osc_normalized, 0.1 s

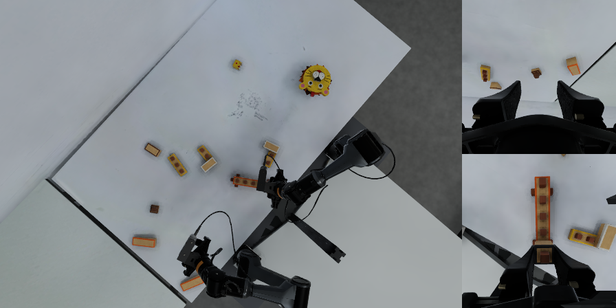R 123 11 77, 20 13 -97, 53 -85 -1, 31. L 213 366 168, 56 10 -82, -18 98 -1, 54. Camera 284 52 1340, 3 -3 -100, -75 -66 0

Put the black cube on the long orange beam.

[-0.001, -0.002, -0.005, 0.000, 0.000, 0.000, 1.00, 0.000, 0.000, 0.000, 0.000, 0.000, 0.000, -0.09]
